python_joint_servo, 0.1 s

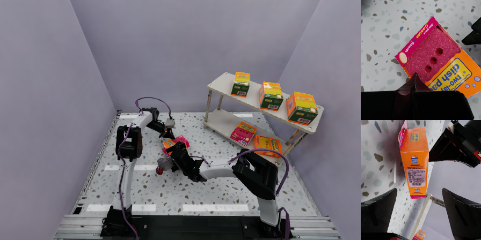R joints 60 114 63 20 29 -73, 351 69 86, 80 40 -46, 42 19 89, 86. L joints -8 143 123 -72 60 95, 453 111 57, -15 -86 -50, -98 18 -2, 0. Camera -120 45 809, 70 2 -72, 1 -100 -2
right.servo_j([1.052, 1.996, 1.107, 0.344, 0.510, -1.270])
right.gripper.move(0.086)
left.servo_j([-0.142, 2.500, 2.145, -1.263, 1.047, 1.650])
left.gripper.move(0.000)

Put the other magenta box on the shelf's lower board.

right.servo_j([1.049, 2.000, 1.101, 0.334, 0.532, -1.273])
right.gripper.move(0.085)
left.servo_j([-0.139, 2.509, 2.143, -1.272, 1.016, 1.633])
